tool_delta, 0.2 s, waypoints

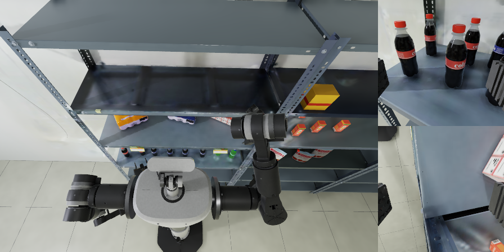R 374 967 591, -2 96 28, 3 -28 96, 80. L -361 1351 569, -44 16 88, 89 3 45, 80. Camera 1503, 2 82 57, 100 -2 0

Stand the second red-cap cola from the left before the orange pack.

R500500500500500500500 L434500548467509501500
